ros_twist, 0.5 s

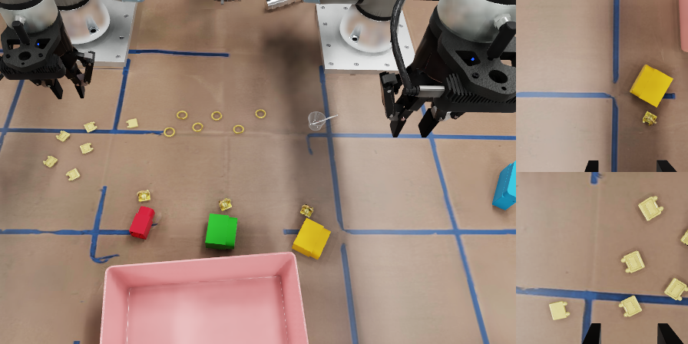R 335 -289 165, 0 0 -100, 7 -100 0, 36. L 537 258 346, 6 -1 -100, 1 -100 1, 36. Camera 866 16 804, -49 6 -87, 2 100 6

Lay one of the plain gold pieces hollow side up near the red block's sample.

right_twist: {linear: {x: 0.003, y: -0.057, z: -0.083}, angular: {x: 0.00, y: -0.01, z: 0.69}}
right_gripper: {position: 0.036}
left_twist: {linear: {x: 0.000, y: 0.000, z: 0.000}, angular: {x: 0.00, y: 0.00, z: 0.00}}
left_gripper: {position: 0.036}
